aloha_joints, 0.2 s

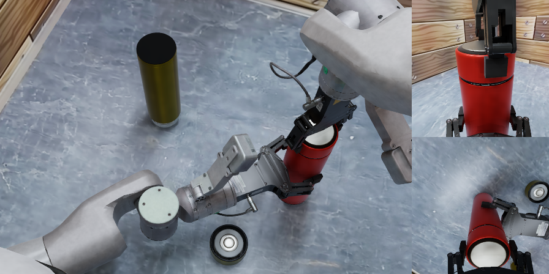R joints 124 22 -136 -79 -77 -64 -26, 472 -176 220, 1 1 -100, -72 69 0, 67. L joints -17 6 47 -81 -16 3 -4, 472 -172 120, 64 -76 -8, -77 -64 0, 66. Camera 85 -114 865, 46 13 -88, 28 -96 1
[-0.298, 0.100, 0.827, -1.413, -0.277, 0.060, -0.076, 0.94, 2.158, 0.388, -2.380, -1.378, -1.352, -1.124, -0.448, 0.95]

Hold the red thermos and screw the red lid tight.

[-0.298, 0.100, 0.827, -1.413, -0.277, 0.060, -0.076, 0.34, 2.163, 0.380, -2.399, -1.366, -0.949, -1.163, -0.095, 0.37]
